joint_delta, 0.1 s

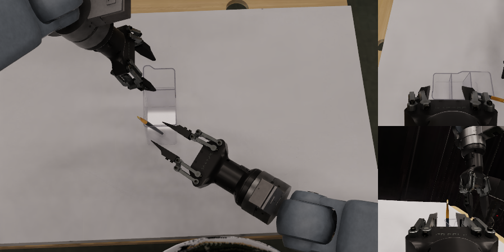R joints -23 42 -61 101 26 20 20, 435 47 130, 60 79 -11, 78 -56 27, 36. L joints -36 -60 95 -69 -59 13 48, 563 62 120, -1 -47 -88, -100 1 0, 63. Camera 31 18 1161, 38 -2 -93, -5 -100 0

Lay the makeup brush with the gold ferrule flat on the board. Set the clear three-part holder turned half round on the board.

R503512501491499492500499 L511493500512501495497501
